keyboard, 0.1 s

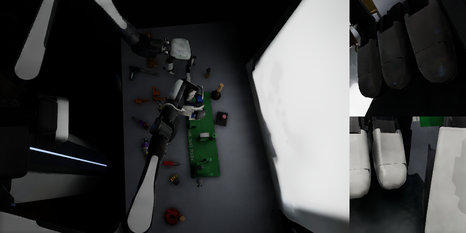R 103 768 303, 66 75 3, 6 -1 -100, 22, tips 34 96 68, 35 47 74, 22 72 5, 35 72 -11, 50 70 -24. L 28 835 488, 23 75 -63, 97 -9 25, 52, tips 35 -110 74, 37 -33 76, 19 -71 12, 34 -70 -2, 41 -78 -26. Camera 866, 0 96 29, 100 0 0

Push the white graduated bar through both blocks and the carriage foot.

R> a2 x22 L> x2
